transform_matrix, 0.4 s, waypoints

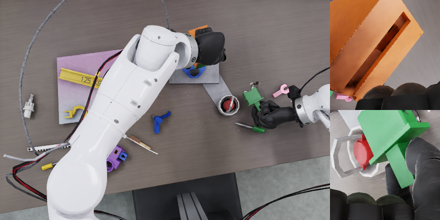R 393 -260 50, 30 11 -95, 30 -95 -1, 13, tips 16 -130 191, 16 -157 187, -3 -123 118, 10 -123 107, 23 -120 99. L 572 -91 250, 21 4 -98, 15 -99 -1, 52, tips -35 109 200, -30 173 200, -27 122 116, -12 121 111, 6 120 104. Camera 347 50 1167, 8 -1 -100, -16 -99 0
right matrix: 0.907 0.301 0.296 0.393 0.282 -0.954 0.105 -0.260 0.314 -0.012 -0.949 0.050; gripper: 0.013; thumb: 0.016 -0.130 0.191; index: 0.016 -0.157 0.187; middle: -0.003 -0.123 0.118; ring: 0.010 -0.123 0.107; little: 0.023 -0.120 0.099
left matrix: 0.965 0.154 0.211 0.572 0.149 -0.988 0.041 -0.091 0.215 -0.009 -0.977 0.250; gripper: 0.052; thumb: -0.035 0.109 0.200; index: -0.030 0.173 0.200; middle: -0.027 0.122 0.116; ring: -0.012 0.121 0.111; little: 0.006 0.120 0.104

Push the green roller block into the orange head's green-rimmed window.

right matrix: 0.908 0.181 0.379 0.435 0.161 -0.983 0.084 -0.134 0.388 -0.015 -0.921 0.143; gripper: 0.000; little: 0.024 -0.120 0.099
left matrix: 0.965 0.156 0.211 0.572 0.151 -0.988 0.041 -0.091 0.214 -0.008 -0.977 0.250; gripper: 0.010; index: -0.031 0.174 0.200
